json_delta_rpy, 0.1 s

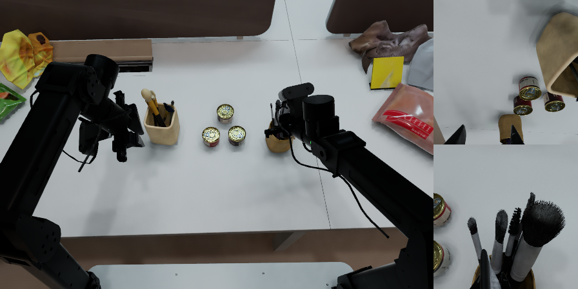R 430 -177 138, 72 24 -65, 27 -96 -6, 11. L 337 181 203, 4 -34 -94, 99 15 -1, 31. Camera -10 7 849, 45 0 -89, -1 -100 0

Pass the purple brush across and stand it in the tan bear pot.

{"right": {"position": {"x": 0.4, "y": 0.0, "z": -1.1}, "grip": 0.09}, "left": {"grip": 0.36}}
